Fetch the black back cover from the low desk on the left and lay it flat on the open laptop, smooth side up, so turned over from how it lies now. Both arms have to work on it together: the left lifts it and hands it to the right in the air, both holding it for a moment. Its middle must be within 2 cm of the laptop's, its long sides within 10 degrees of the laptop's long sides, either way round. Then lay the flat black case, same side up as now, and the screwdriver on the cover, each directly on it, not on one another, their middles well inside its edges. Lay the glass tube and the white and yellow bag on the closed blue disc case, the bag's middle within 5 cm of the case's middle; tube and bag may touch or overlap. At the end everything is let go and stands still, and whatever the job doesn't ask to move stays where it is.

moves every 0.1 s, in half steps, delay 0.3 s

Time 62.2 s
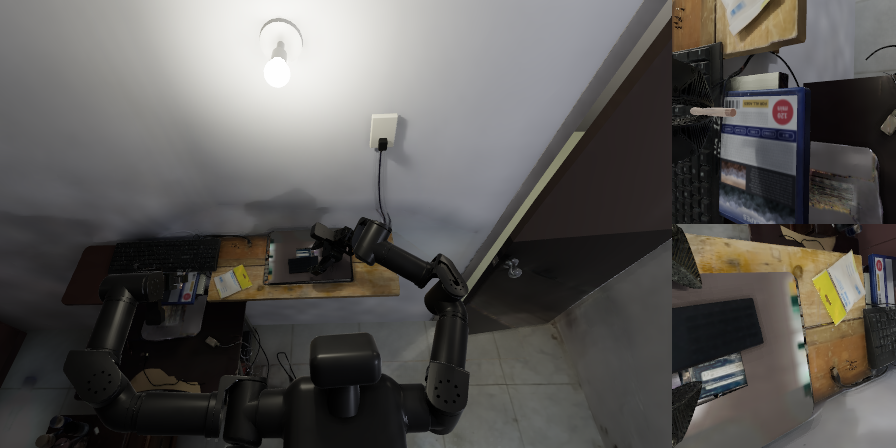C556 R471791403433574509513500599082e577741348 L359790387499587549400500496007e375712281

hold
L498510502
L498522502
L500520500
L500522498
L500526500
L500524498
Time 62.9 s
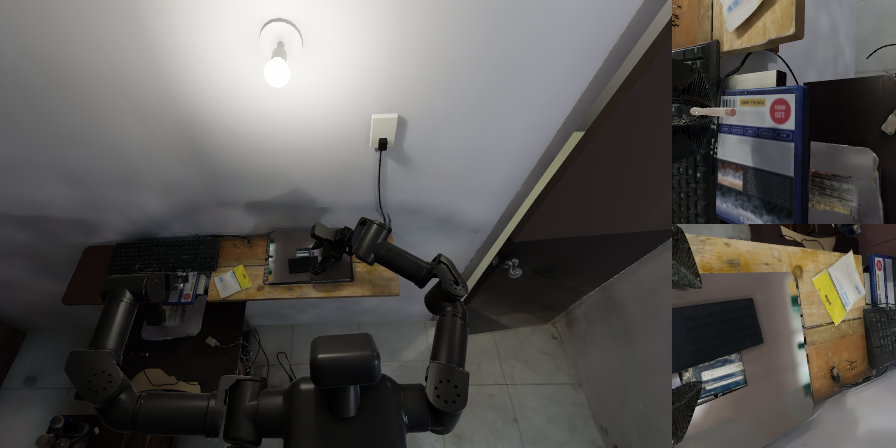C556 R471791403433574509513500599082e577741348 L359792388499587550400500496006e375713281

L500522498500498502494
L500524500
L504522499
L500520500
L498522500
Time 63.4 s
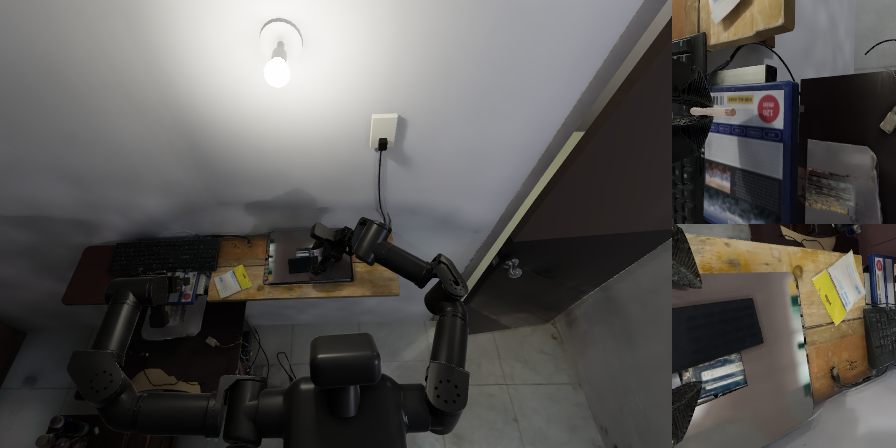C556 R471791403433574509513500599082e577741348 L358797388497587550400499496006e374715281

L498522498
L500518498
L500514500
L500510500500500500514
L500504500500500500511
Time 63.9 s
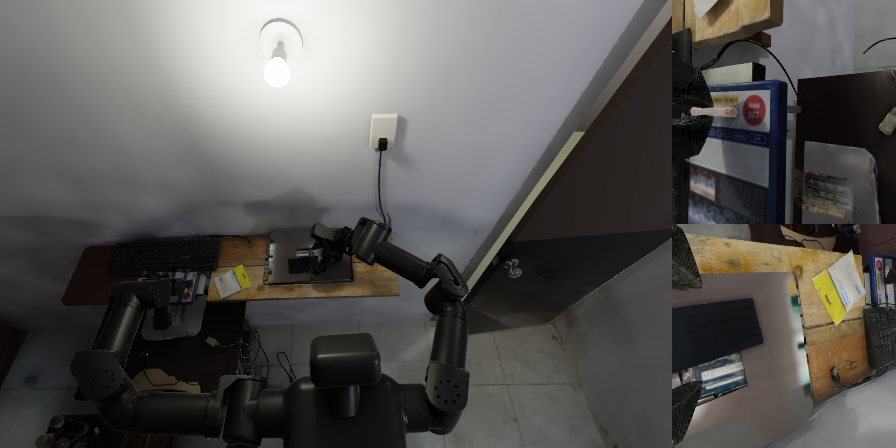C556 R471791403433574509513500599082e577741348 L359802388497587550400499496006e374717281

L500498502500500500509
L500494502
L498482502502500500507
L500474500500500500507
L502478502500500500505
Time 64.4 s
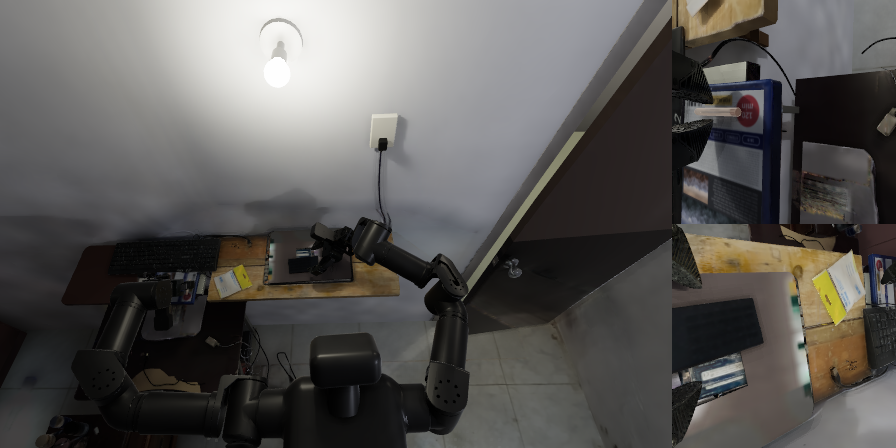C556 R471791403433574509513500599082e577741348 L359803388497587549400500496016e374718282

L500476502502500500508
L500476500500500500507
L501480504500500500505
L498490502
hold
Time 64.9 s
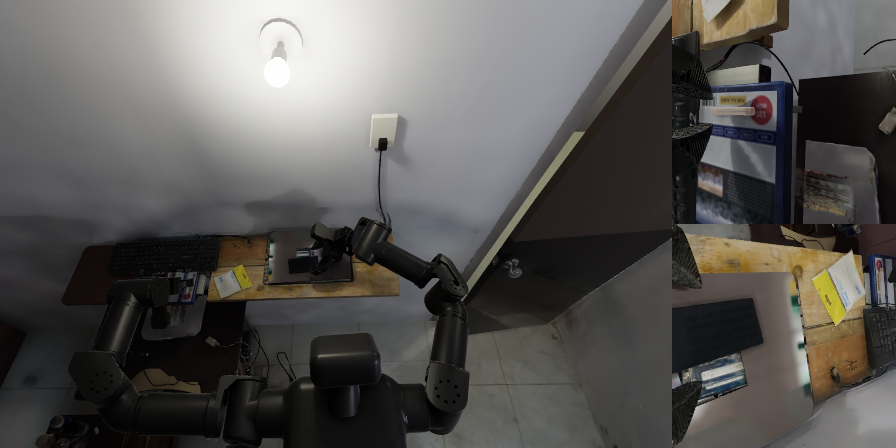C556 R471791403433574509513500599082e577741348 L359799387497587550400499495024e374717281

hold
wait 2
L505498505502502500500e500500498
L521488519506502501500e503488503
L543474538510502500500e508470510
L561466550512502501500e513454517
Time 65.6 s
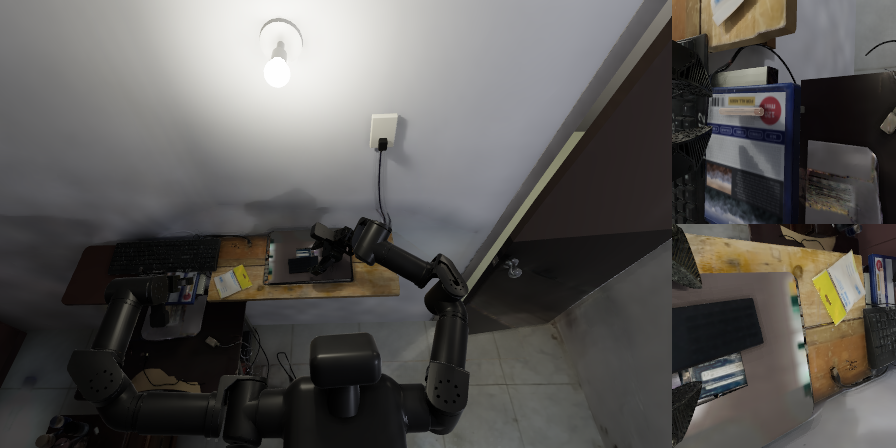C556 R471791403433574509513500599082e577741348 L359796388497587550400499496029e375714282

L576468555513500499500e519444527
L587474551511496498500e525438534
L587484545509492498500e532436540
L582498536505486497500e539438545
L569514521500480498500e545442550
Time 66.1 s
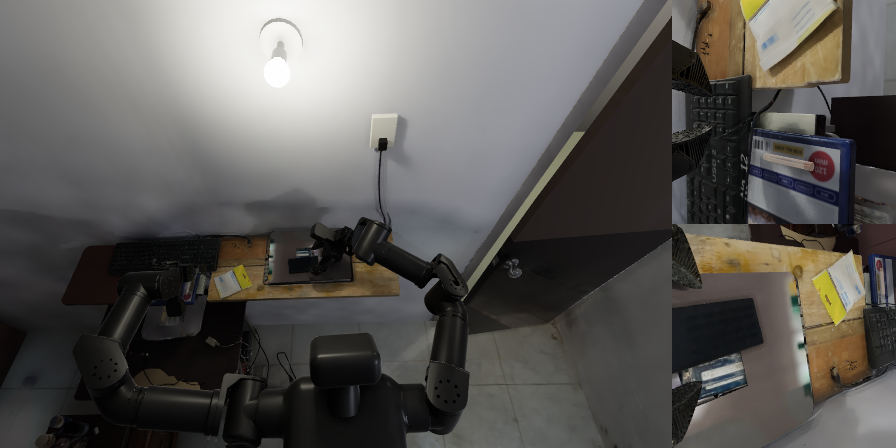C556 R471791403433574509513500599082e577741348 L371789398498581558400501495029e377707284

L556528508496476499500e546448553
L537538491493472503500e548456553
L522540482491472504500e545466548
L511540476491474504500e540474541
L503532478493480505500e532482531
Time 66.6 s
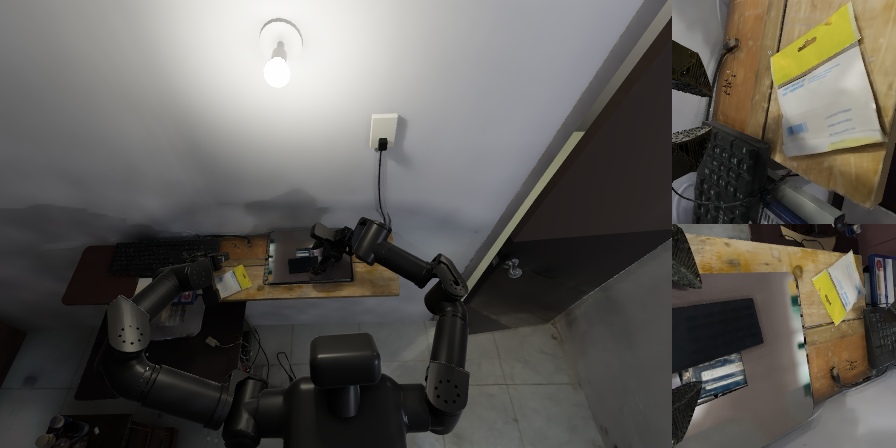C556 R471791403433574509513500599082e577741348 L390788408489578561403505476029e388691296

L500524482493488505500e518490520
L498512489e507498508
L500502498
L502500500
hold
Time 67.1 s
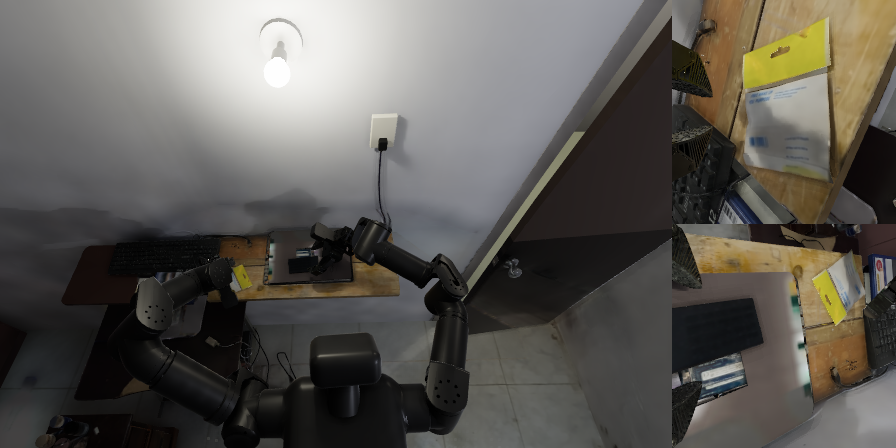C556 R471791403433574509513500599082e577741348 L392795403476581553409500459029e396685305

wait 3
L500510500
L498520500
L498528500
L500528500
L500526502
L498526502
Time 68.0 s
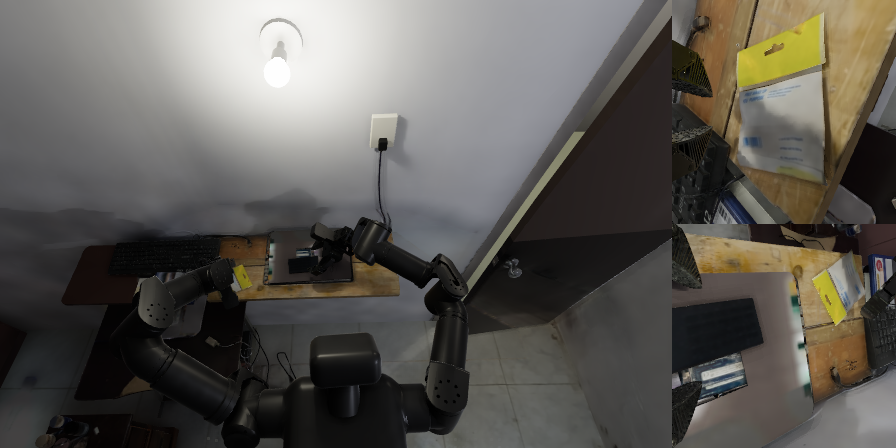C556 R471791403433574509513500599082e577741348 L391797403475581553409500459029e396686306

L498522500
L500518500
L504510491
L507504479
L506502471
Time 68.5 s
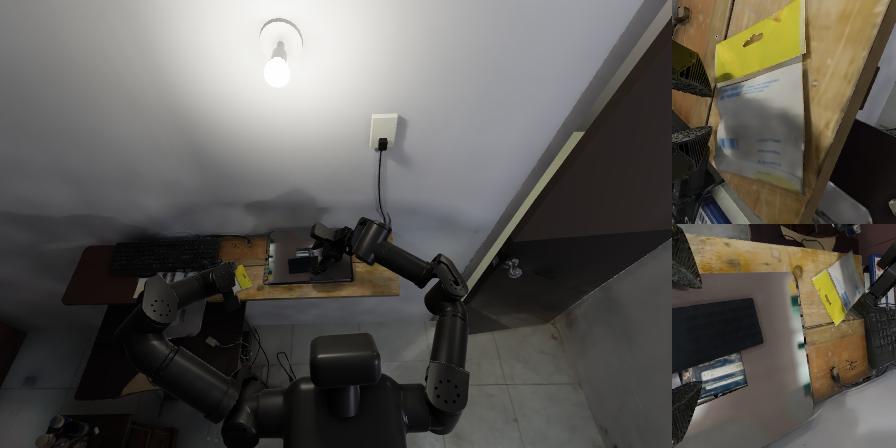C556 R471791403433574509513500599082e577741348 L391803403475581553409500458029e395689308

L506500471
L504500470
L506500471
L506500473
L506500471
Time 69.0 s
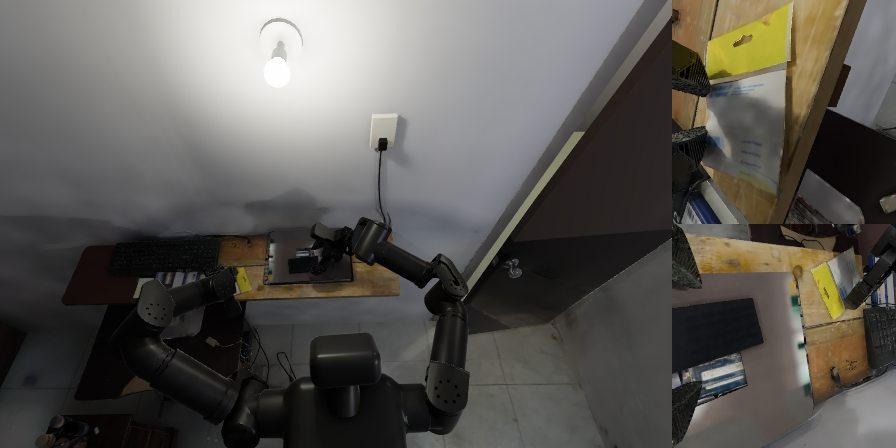C556 R471791403433574509513500599082e577741348 L393804398476581553409500459029e393689306

L506500473
L505500475
L504500482
L501490494
L499482506
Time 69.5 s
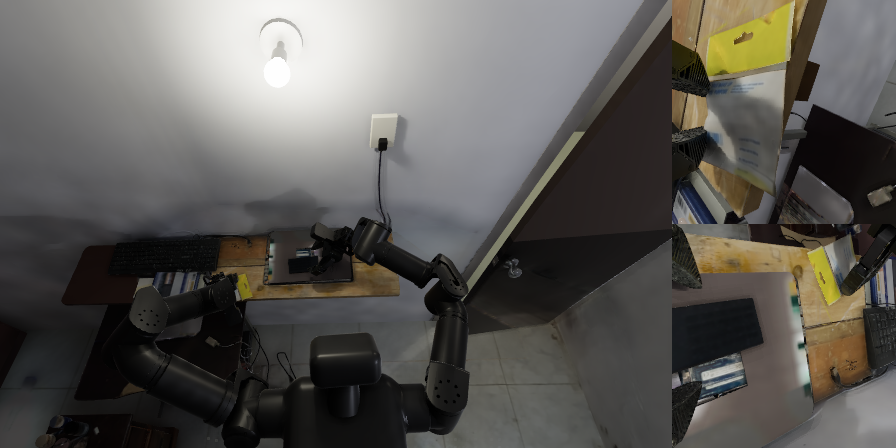C556 R471791403433574509513500599082e577741348 L394804392476581553409500459029e392688302

L499474504
L500468500
L499472496
L499474494502502500507
L500472492502502500507
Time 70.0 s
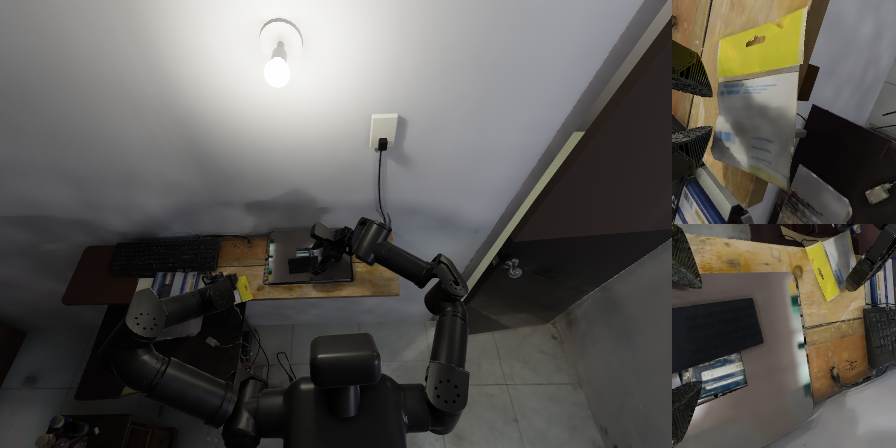C556 R471791403433574509513500599082e577741348 L395801390476581553409500459029e392686299

L499474494500500500505
L500484498
L500494500
hold
hold
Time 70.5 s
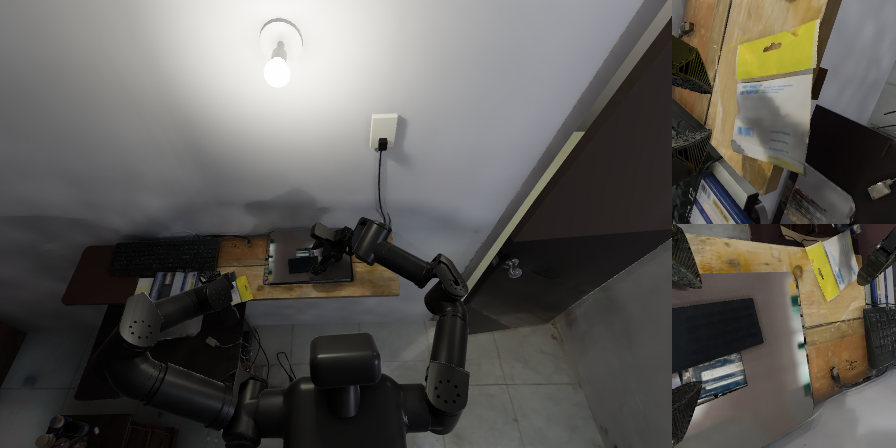C556 R471791403433574509513500599082e577741348 L395795389476581553409500459035e393682295

L497500497e497500495
L487498493501498496500e495498487
L472494486504494493500e493498474
L457490479504490491500e489496463
L451490469505488487500e488496452
L446490464508486483500e486500442
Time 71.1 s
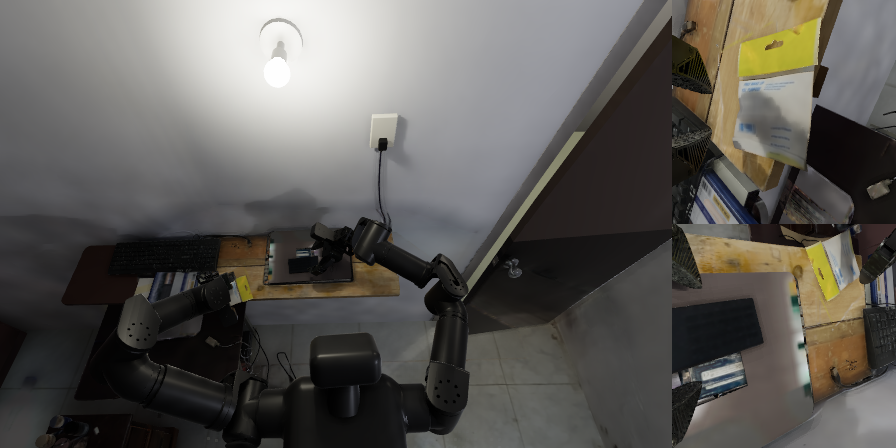C556 R471791403433574509513500599082e577741348 L393794388477581554409502458035e393681292

L444490457510484480500e484504433
L449494452511482476500e483508425
L456498448512482472500e482516421
L466500448515482468500e481522418
L478504450518482465500e483530417
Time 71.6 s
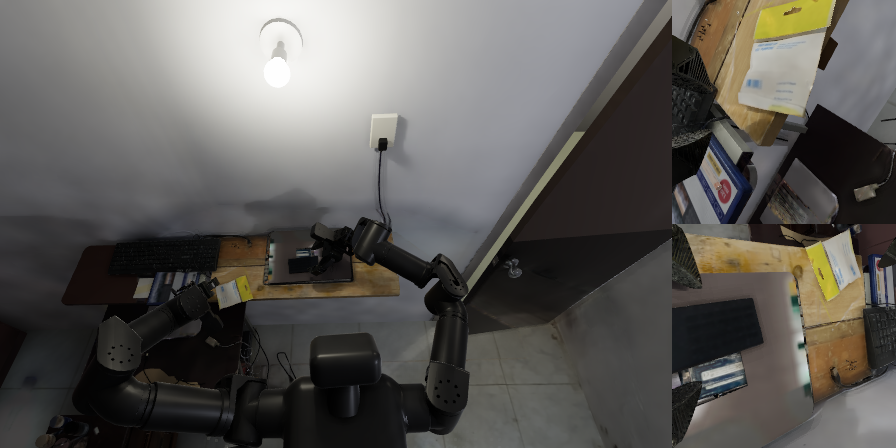C556 R471791403433574509513500599082e577741348 L381792379483581556416517449035e390681279

L492508453520482461500e483538419
L507510459521484457500e484546421
L518510465521486457500e487552428
L526510475523486458500e487556434
L535508481525488458500e490558443
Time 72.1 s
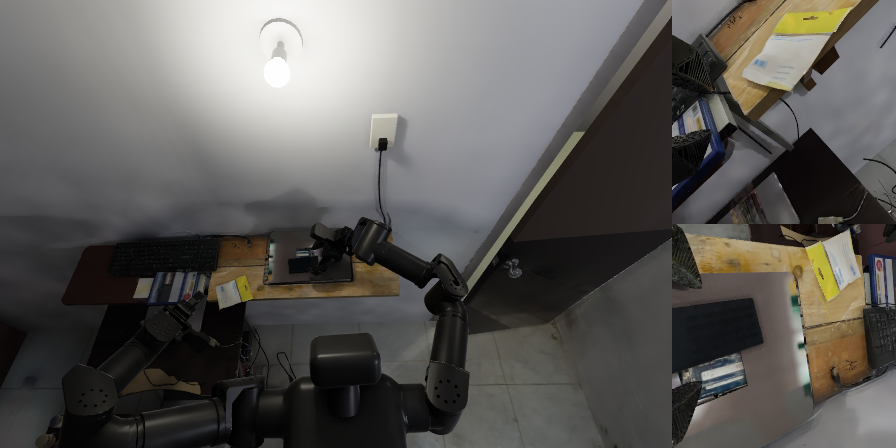C556 R471791403433574509513500599082e577741348 L376793366498575566434549443035e385688259

L546506487523490458500e490560449
L547502492523492460500e493560458
L547498498522494464500e493556466
L545498501519494467500e495550474
L540494502516496473500e496544481
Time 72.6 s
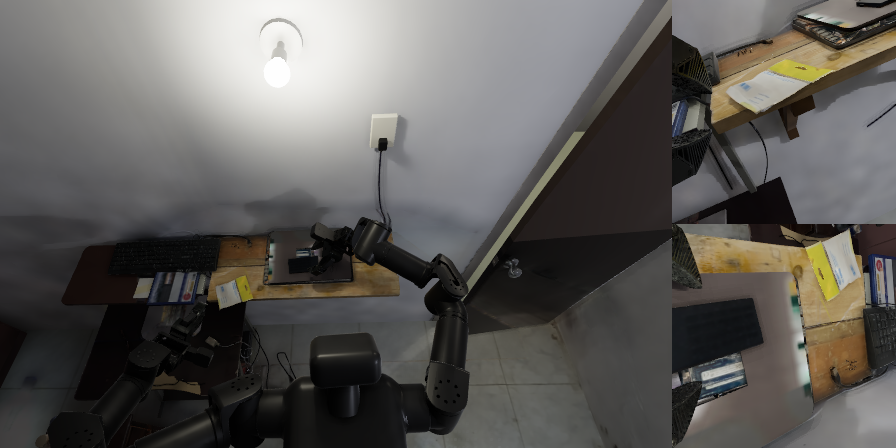C556 R471791403433574509513500599082e577741348 L385795361516557581464579451035e383701244

L534494503513498478500e497536485
L526494503512498484500e498528491
L516498503506500489500e499518496
L508500502e498508500
hold
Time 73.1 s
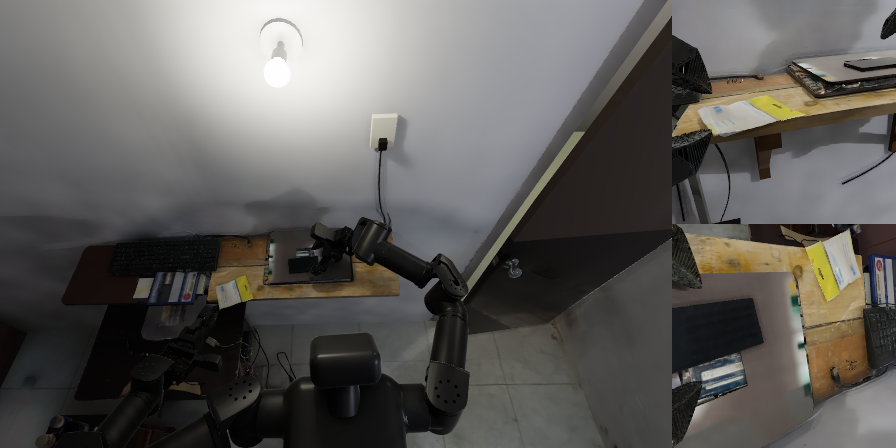C556 R471791403433574509513500599082e577741348 L394794361524539589487592463035e382712239

hold
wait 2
L500510500509500498500
L500520500517500495500
L500532498517498495500
L500532498517498495500
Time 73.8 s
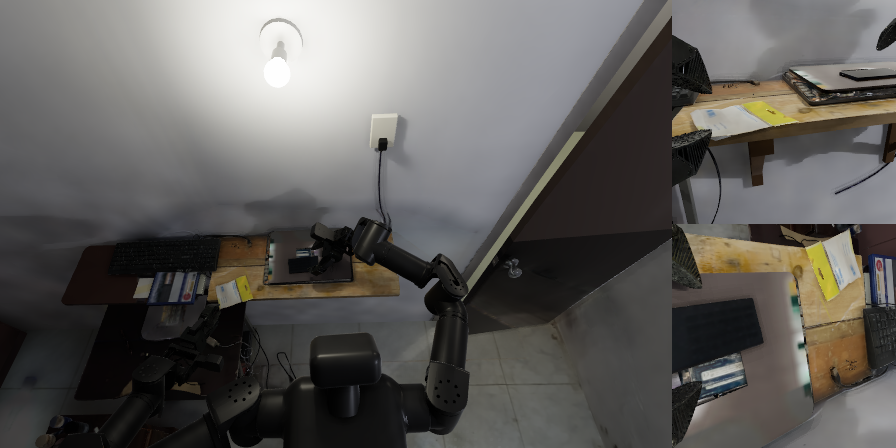C556 R471791403433574509513500599082e577741348 L396794361526535590490594466035e381714239

L502532498518500494500
L500534498518500494500
L504526509511500498500
L508520520504500499500
L506504518
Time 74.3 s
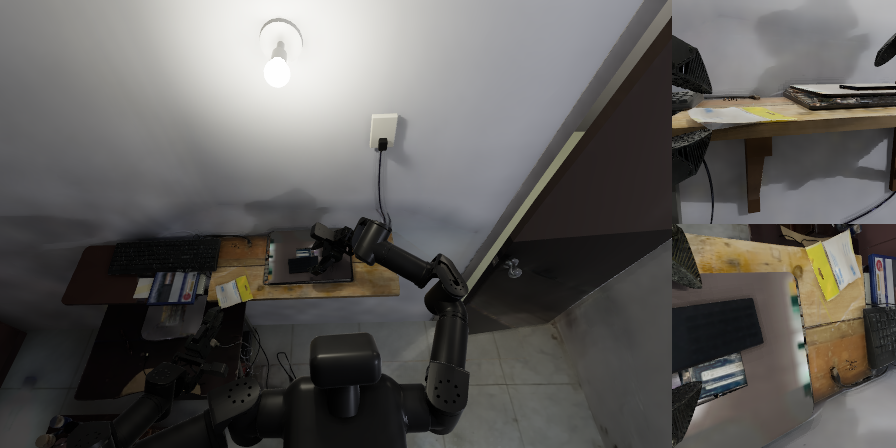C556 R471791403433574509513500599082e577741348 L396800361527517595495599484035e377721245

L505504515
L504502521
L507502526
L506500528
L503498517
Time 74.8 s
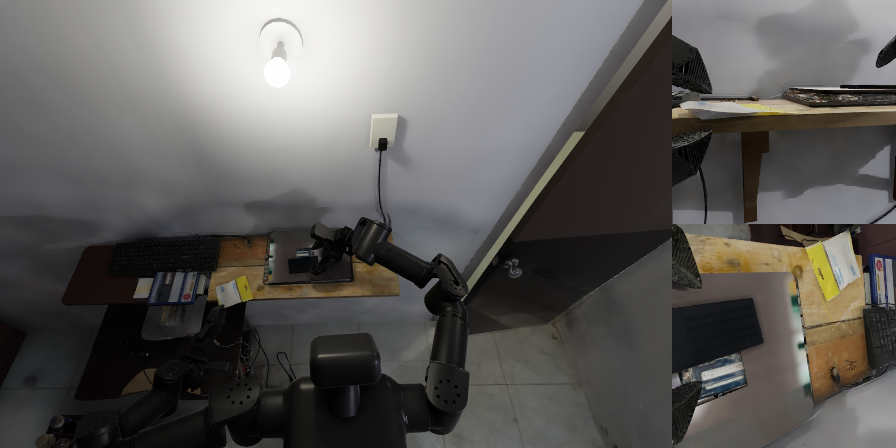C556 R471791403433574509513500599082e577741348 L397803365527513595497599487035e375725251

L501498504500500502491
L497500497500500502491
L498500498500500500466
L498500498500500500471
L498498498500500500481
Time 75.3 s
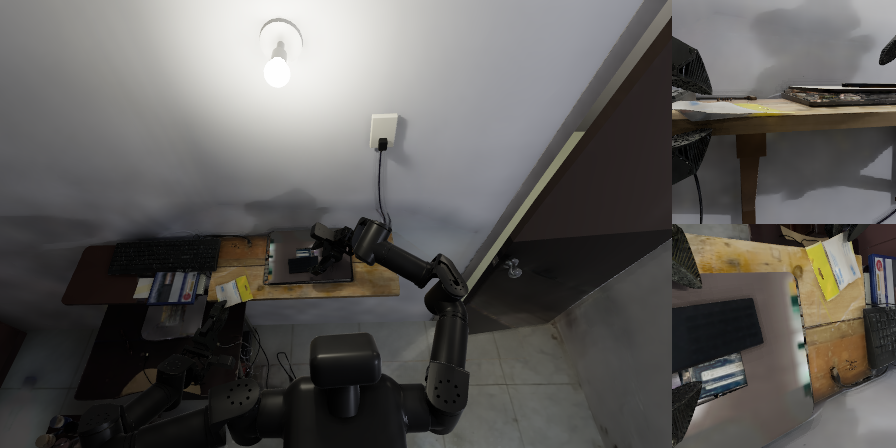C556 R471791403433574509513500599082e577741348 L399803369527513595496599487031e375727253

L499500496498500500490
L497490493500500500490
L498480491502500498491
L498474491506500499491
L499474494506500499491
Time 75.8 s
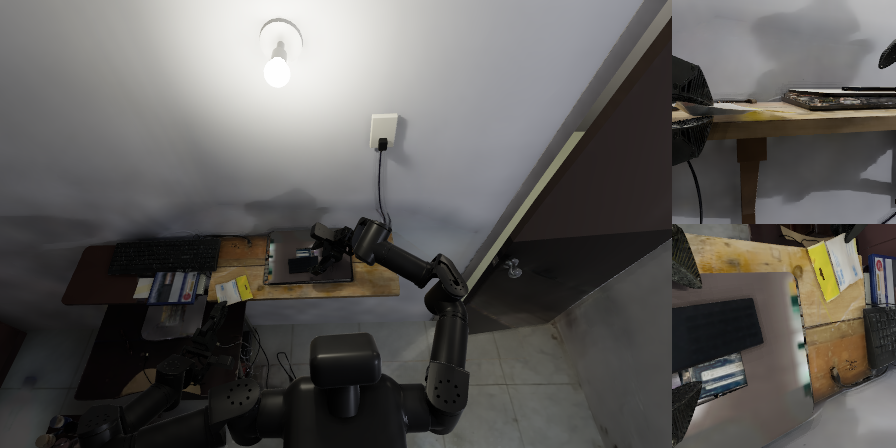C556 R471791403433574509513500599082e577741348 L398802369527512595497599488010e375726253

L499474494504500499491
L497470493506500499491
L498468491509500498491
L499474494507500497491
L500488498
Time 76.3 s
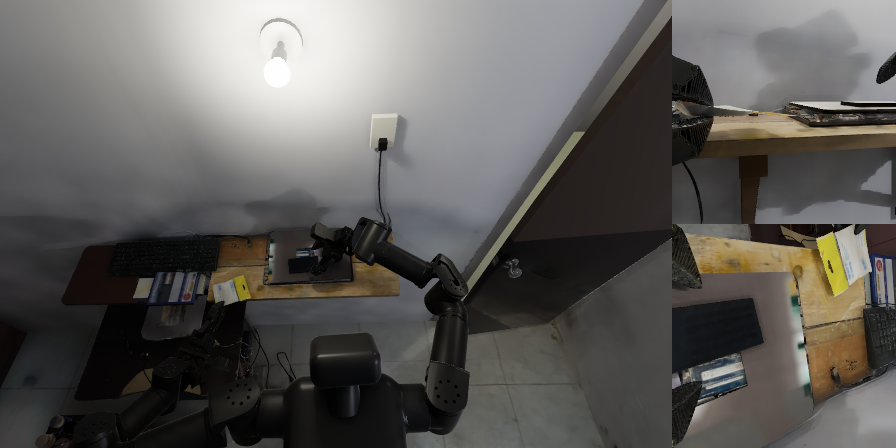C556 R471791403433574509513500599082e577741348 L398796367527508596498600492009e376724249

L500494500
hold
hold
hold
hold
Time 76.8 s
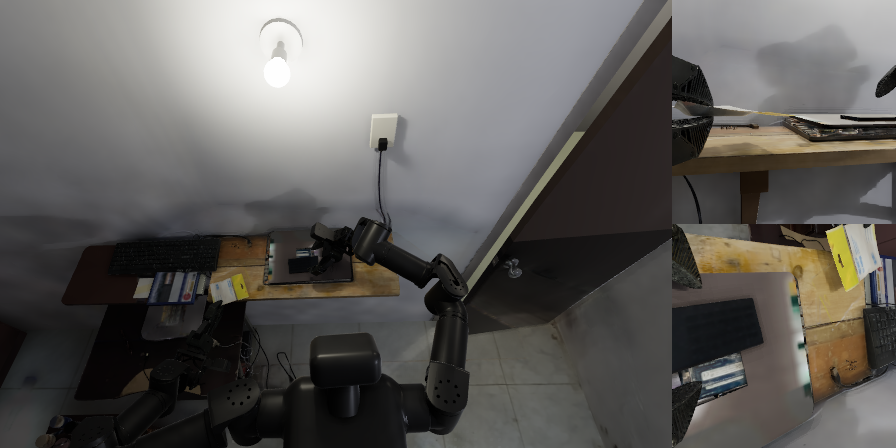C556 R471791403433574509513500599082e577741348 L397792366527505596499600495010e377724247

L498496502e500500498
L485494505501500504490e501504494
L463488511502498509490e504510489
L444482515504496509490e506516483
L427476517504496509490e507524479
L412474518504494511490e509532477
L398470517505490513490e509538477
L393470512506488511490e511546478
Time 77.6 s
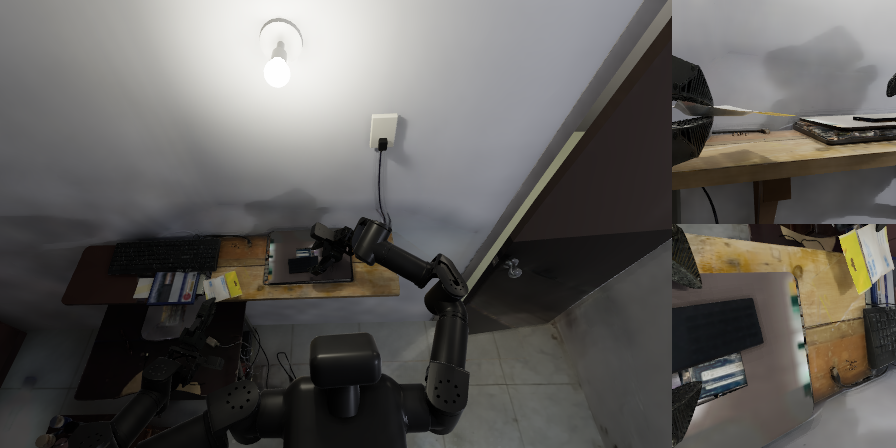C556 R471791403433574509513500599082e577741348 L390789368526505596494600497010e378726244

L389472505504486509490e512552480
L386478498503484507490e514560484
L389486493503484503490e514566491
L398494489502484498490e515568499
L407506486501486496490e515570507
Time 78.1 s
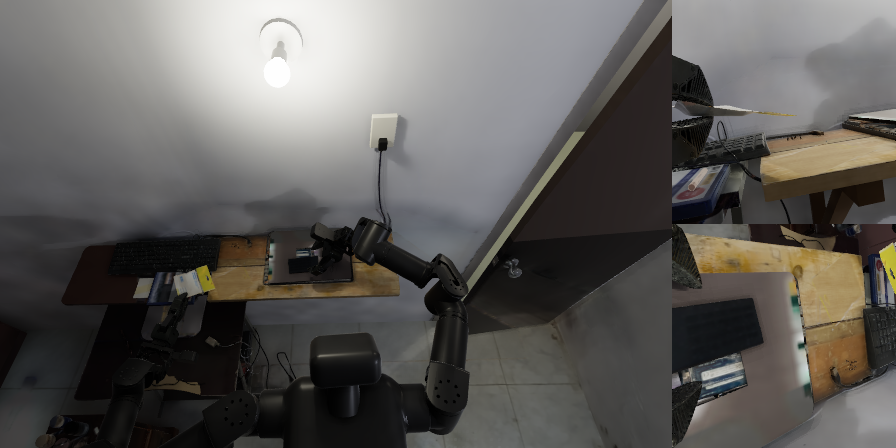C556 R471791403433574509513500599082e577741348 L365784370518505598485599498010e380737239

L421514487499486494490e515570515
L435522490500488490490e514566519
L454526494501492488490e513560525
L465530499499492487490e512554529
L477528501501494488490e513546527
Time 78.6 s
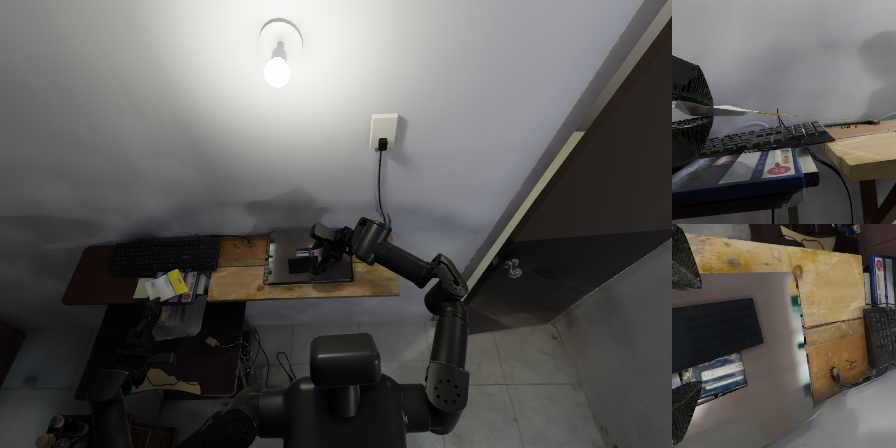C556 R471791403433574509513500599082e577741348 L343787366507507600488599494010e384753240

L489524504501498488490e509536526
L493520505500498492490e506526522
L495510505e503516513
L500506502e501506506
hold
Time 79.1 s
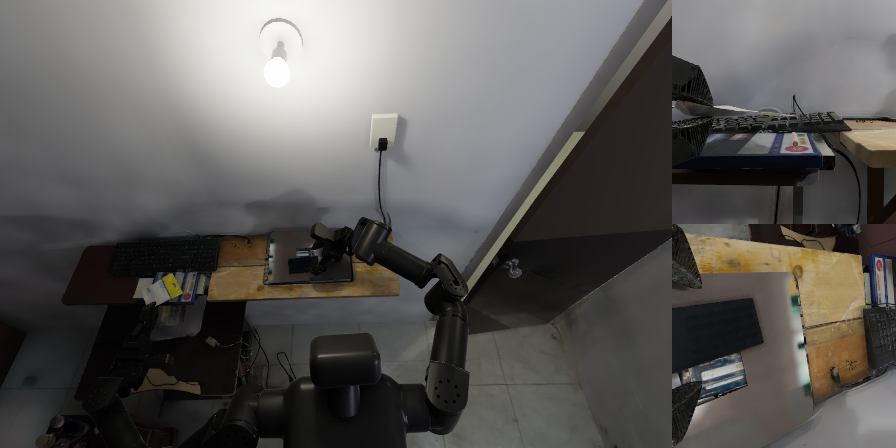C556 R471791403433574509513500599082e577741348 L337794365504507600498600493010e387764246

hold
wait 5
L500510500500500498490
L500520500
L500526502
L500524502
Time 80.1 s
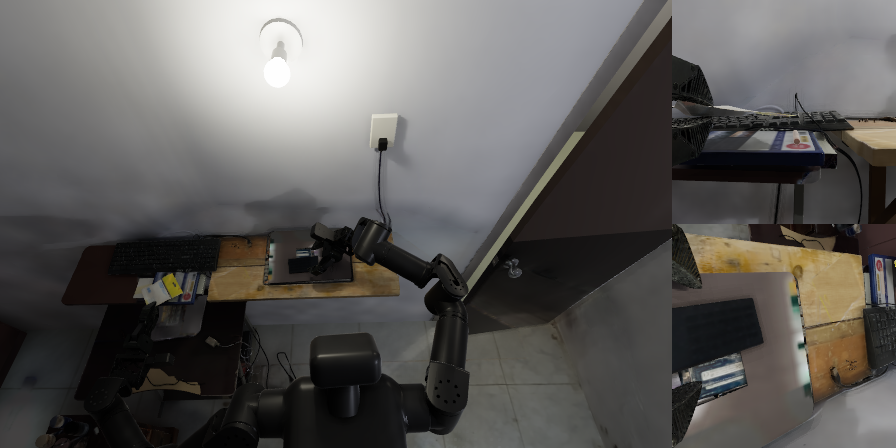C556 R471791403433574509513500599082e577741348 L337795366503507600499600493010e387766247

L500524502
L500524502500502498490
L502518502
L500512502
L500508502498500500520
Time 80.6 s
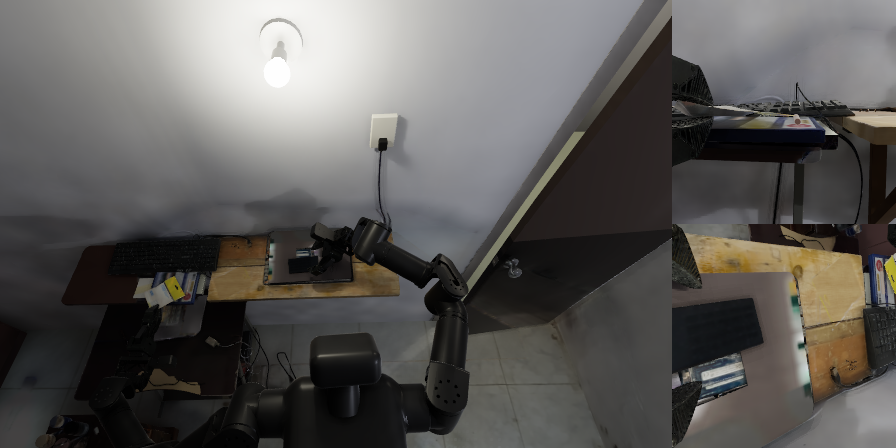C556 R471791403433574509513500599082e577741348 L337802366503507600500600493010e387767249

L500506502498500502520
L501504494500500500519
L501500488500500500509
L498500479
L499498475
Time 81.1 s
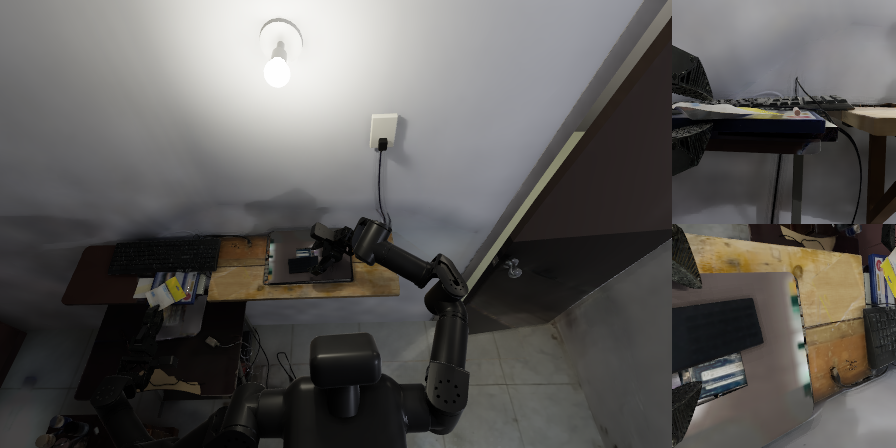C556 R471791403433574509513500599082e577741348 L337804366504507600501600493022e386767251

L499498484
L501498486
L501496484
L499500484
L499500485
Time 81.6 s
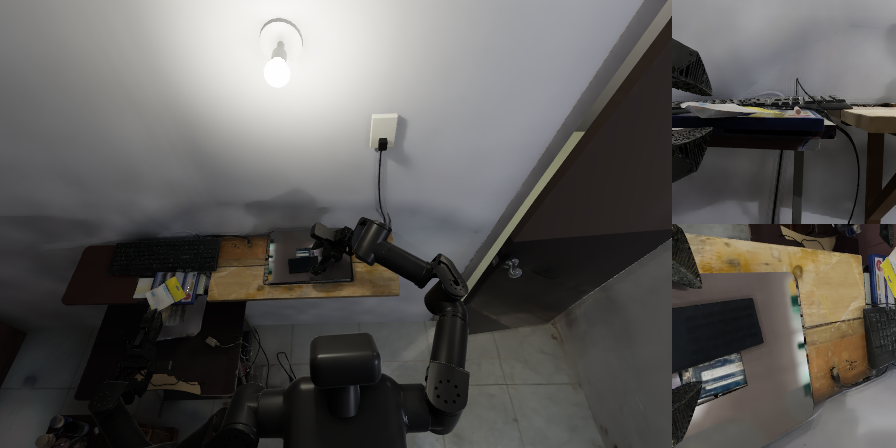C556 R471791403433574509513500599082e577741348 L337804362503507600501600493031e387767248

L499498485
L499498484
L501498488
L500494490500500500510
L500486490500500500510
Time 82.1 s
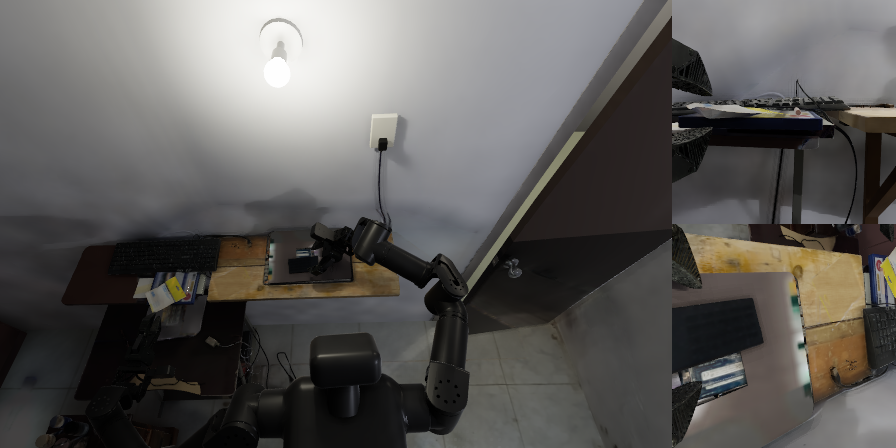C556 R471791403433574509513500599082e577741348 L337804358503507600501600493031e388766246

L500482490500500500517
L500482490500502500513
L500484490500502500517
L498484489500500500512
L499490494500500500508
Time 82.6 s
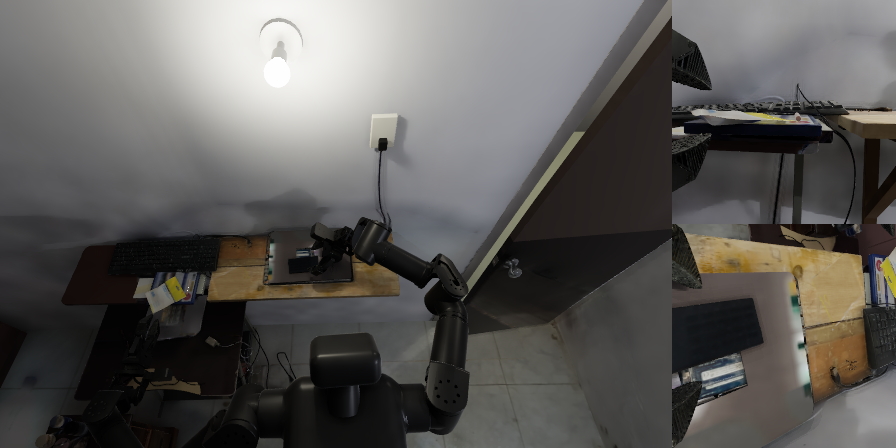C556 R471791403433574509513500599082e577741348 L337801355504507600501600493044e388765243

L500496498
hold
hold
hold
hold
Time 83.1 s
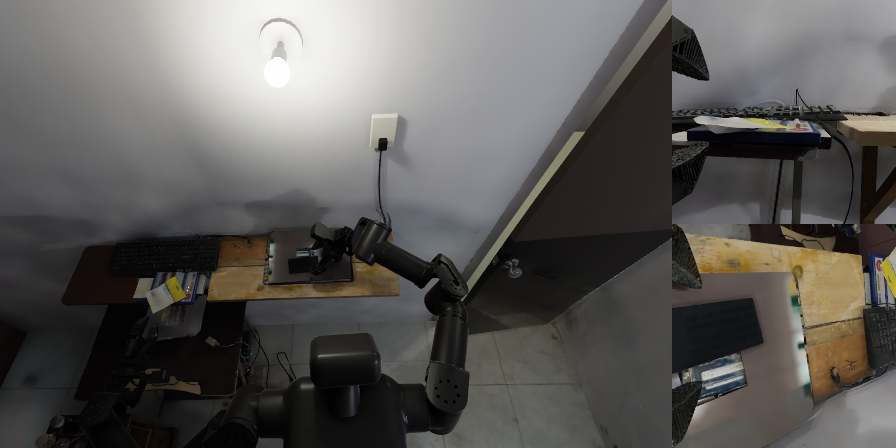C556 R471791403433574509513500599082e577741348 L337799354504507600501600493059e388764242

hold
hold
hold
hold
hold
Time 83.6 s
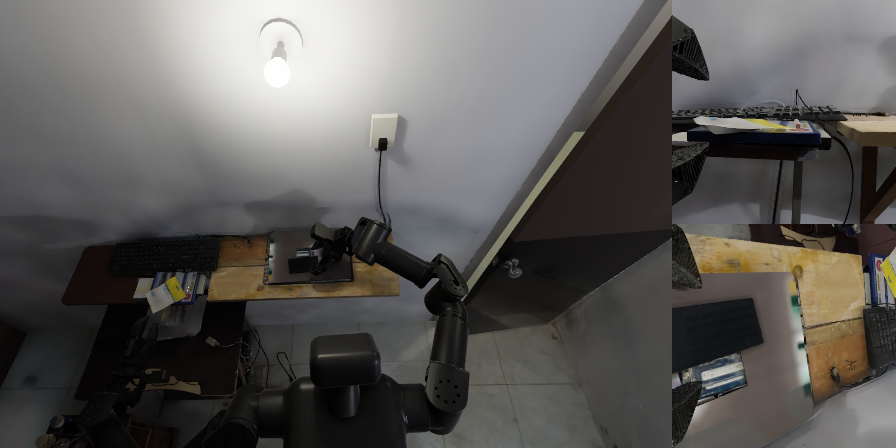C556 R471791403433574509513500599082e577741348 L337798354504507600501600493059e388764242

hold
hold
hold
hold
hold
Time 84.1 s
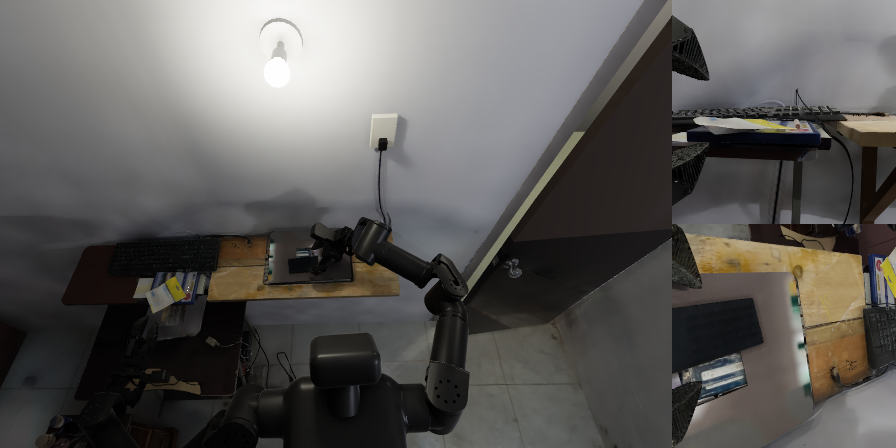C556 R471791403433574509513500599082e577741348 L337798354504507600501600493059e388764242

done
